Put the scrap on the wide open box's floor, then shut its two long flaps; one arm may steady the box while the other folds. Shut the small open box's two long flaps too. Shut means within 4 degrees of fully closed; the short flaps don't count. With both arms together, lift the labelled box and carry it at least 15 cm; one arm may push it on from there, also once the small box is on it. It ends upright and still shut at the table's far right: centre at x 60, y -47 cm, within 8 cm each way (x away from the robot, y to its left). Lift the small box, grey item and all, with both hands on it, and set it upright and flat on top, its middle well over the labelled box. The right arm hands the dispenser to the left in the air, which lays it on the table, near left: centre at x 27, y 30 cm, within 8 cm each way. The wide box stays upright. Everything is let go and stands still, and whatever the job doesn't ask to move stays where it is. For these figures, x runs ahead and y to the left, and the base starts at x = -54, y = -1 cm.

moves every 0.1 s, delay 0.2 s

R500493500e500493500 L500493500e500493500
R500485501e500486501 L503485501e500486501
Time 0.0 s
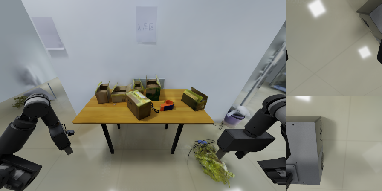C533 R600620308498600499600502502086e639592286 L394632324500600493575495434086e370601289 E500532

R501483502e499483499 L503483501e502483499
R501483502e498483496 L502483501e503481495
R500480501e498480496 L502481500e503479495
R501482501e497482494 L503482501e504479494
R501481501e497481494 L503481501e504477494
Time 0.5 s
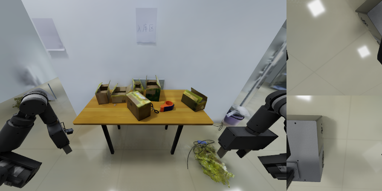C532 R604615307498600498600502503086e644588287 L398627322500600493575495435086e374598287 E500532

R500480501e497481496 L502481500e503478495
R500480501e498481497 L502480500e502479496
R501481501e499481498 L503480501e502479498
R501482502e498482496 L503482501e503480496
R500480501e498480496 L503481500e503479496
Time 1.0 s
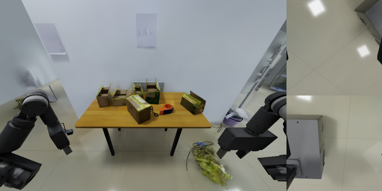C532 R598622308498600498600502502086e638595287 L392634324500600493575495434086e368604289 E500532

R500483501e497483495 L502483501e504481494
R501489501e497489495 L502489501e504486494
R501495501e498495496 L503495500e502493496
R500498501e498498497 L503498500e502496496
R500498502e498498497 L502498501e502497496
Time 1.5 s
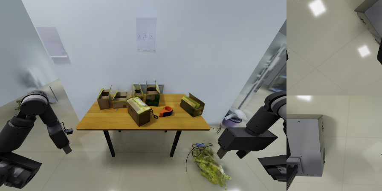C532 R601618304498600498600502502086e641590283 L395629320500600493575496434086e370600285 E500532

R501499502e498498496 L502499501e503497496
L503499501e503497496
L502499500e502496496
Le502497496
Le503497496
B504496502
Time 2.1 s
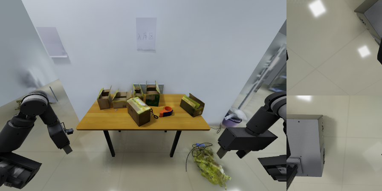C532 R601618304498600498600502502086e641590283 L395629320500600494575496434086e370600286 E500532

B508493504
B511490506
B514488508
B515488508
B516488508
B516488508
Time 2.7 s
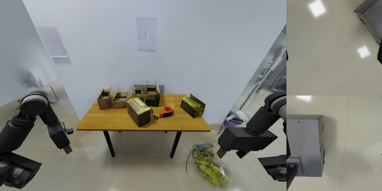C532 R600620306498600498600502503086e639593285 L393631321500600494575496434086e369602285 E500532

B516488508
B516487509
B515487509
B515487509
B515487508
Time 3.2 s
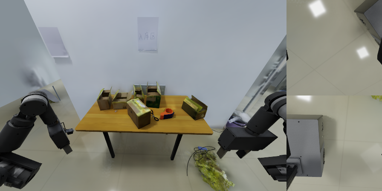C532 R598620306498600498600502502086e637593285 L392632323500600494575496434086e367602288 E500532

B516488508
B516488508
B516488508
B516488509
B515487509
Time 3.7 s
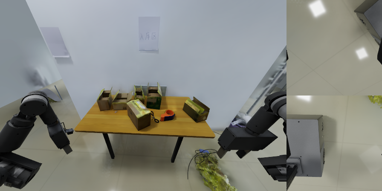C532 R601618308498600498600502502086e640590287 L395629325500600494574496433086e370600290 E500532

B515487509
B515487509
B516487508
B516488508
B516488508
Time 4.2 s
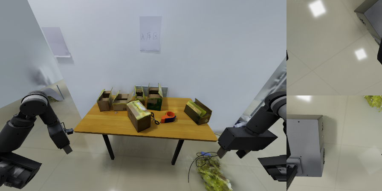C531 R597620306498600498600502502086e637593284 L391632322500600494575496434086e366602287 E500532

B516488508
B515487508
B515487509
B515487509
B515487509
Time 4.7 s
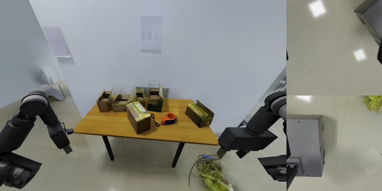C531 R601617311498600498600502501086e640590290 L395628330500600494574496433086e370599295 E500532

B516488508
B516488508
B516488508
B516487508
B515487509
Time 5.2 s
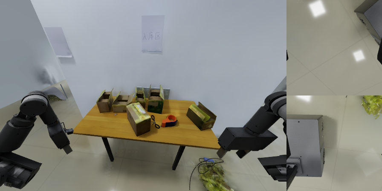C532 R599621304498600498600502502086e638594283 L392632320500600494575496434086e368603285 E500532

B515487509
B515487509
B515487509
B516487508
B516488508
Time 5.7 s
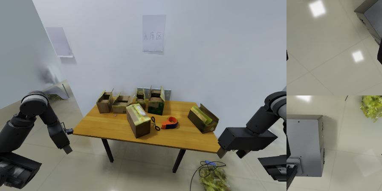C533 R599624304498600498600502500086e638596282 L393635323500600494574496433086e367606289 E500532

B516488508
B515488508
B515487509
B515487509
B515487509
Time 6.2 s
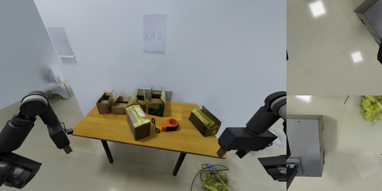C532 R601618305498600498600502502086e641591284 L395629322500600494575496433086e370600287 E500532

B516487508
B516487508
B516487508
B515487508
B515488509
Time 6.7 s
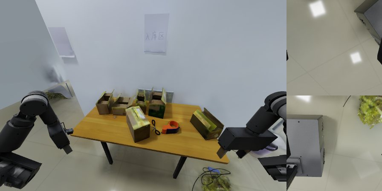C532 R597619308498600498600502502086e636592287 L391631325500600494575496433086e366601290 E500532

B515488509
B515488509
B516487509
B516487508
B516487508
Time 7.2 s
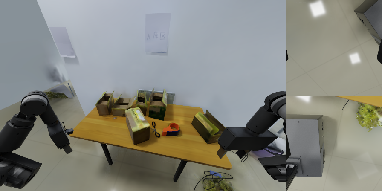C531 R601618306498600498600502501086e640591285 L395629324500600494574496433086e370600289 E500532

B515487508
B515487508
B515487509
B515487509
B515488509
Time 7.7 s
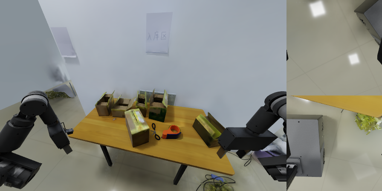C532 R600617305498600498600502501086e639590284 L394629323500600494574496433086e369599288 E500532

B516488508
B516488508
B516487508
B515487508
B515487509
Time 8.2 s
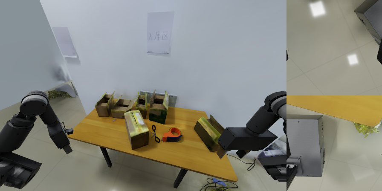C532 R597616307498600498600502500086e636589285 L391628326500600494574496433086e366598291 E500532

B515487509
B515487508
B515487508
B515487508
B515487509
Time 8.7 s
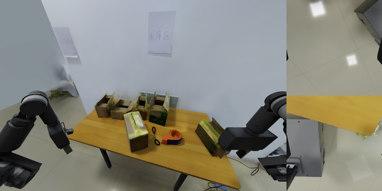C532 R600616307498600498600502502086e639589286 L393628324500600494574496433086e368599289 E500532

B512491506
B508494504
B504497502
hold
hold
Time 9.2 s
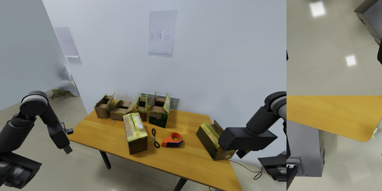C532 R603619302498600498600502501086e642592280 L397631319500600494574496433086e372602284 E500532

hold
R493502505500506501500
R486506510500511502500
R473513521499522505500
R463518530498533507500e484506508
R457520533497536507500
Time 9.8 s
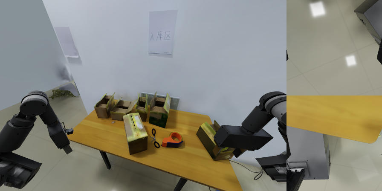C532 R599621306495600499599505487086e640593282 L397631319500600494574496433086e372602284 E500532

R456521535497537507500
R455522535495538508488
R454522534494538508488e463517509
R455522535493537508494e460516508
R454522535492536509500
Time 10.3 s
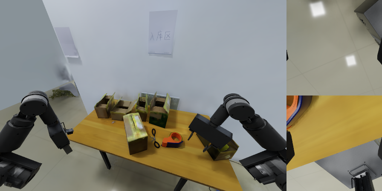C532 R576633324481598500564513424077e628598287 L397631319500600494574496433086e372602284 E500532

R457521533491535508500
R457520532490533508500
R469514522493523506500
R481508513496514503500
R491504507498507501500e488501501
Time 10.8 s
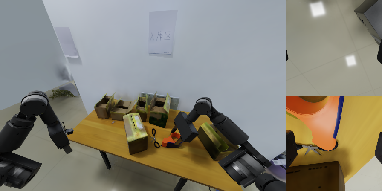C532 R553645342467594501503502400073e610603290 L397631319500600494574496433086e372602284 E500532

R498501501e493502500
hold
hold
hold
hold
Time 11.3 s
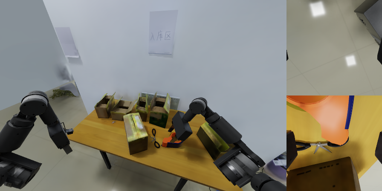C532 R550646345466594502493500400073e606603290 L397631319500600494574496433086e372602284 E500532

R499503500
R499506500
R497513501
R494519501
R493521500
R493519500
R493518500
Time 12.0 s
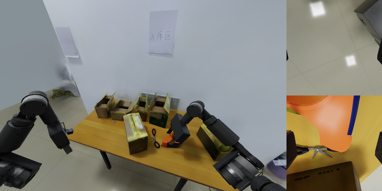C532 R548652345466594502493500400073e605605289 L397631319500600494574496433086e372602284 E500532

R494516500
R496511500e493506496
R497507500e494505497
R498503500500501500460
R500500499500501500460
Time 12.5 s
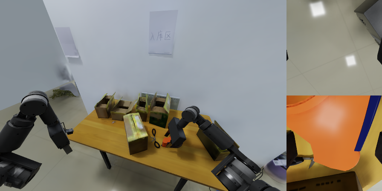C532 R545661345466594502493500400073e602609287 L397631319500600494574496433086e372602284 E500532

R500499499500500501460
R500499500500500500460
R500500500500500500460
R500500500500500500460
hold
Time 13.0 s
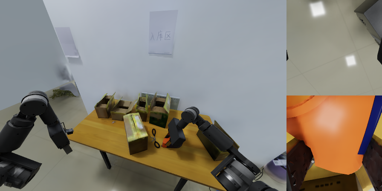C532 R545661345466594502492500400041e602609287 L397631319500600494574496433086e372601284 E500532

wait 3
R500493500 L508497503501503498500
R500486500 L517495505502506495500
R494470501502499502490 L534491510504511490500e496489505
R488457501503499503490 L548487514506516486500e497487507
R480450501506499505490 L554485516508518484500
R473446501508498507490 L557485516509519484500
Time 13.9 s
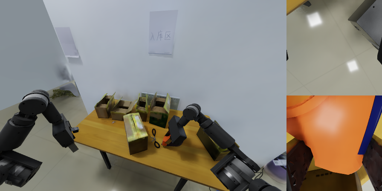C532 R543653345464593503493501400041e601607288 L408629322511599497564491424086e373600286 E500532

R469448501510498507490 L557485516510518485500
R466450502511499507490 L557485517512518485500
R461453502513498508490 L557485517513517485495
R458456503514498509490 L557484517514516486495
R455465503516498510490 L557484516515516486489
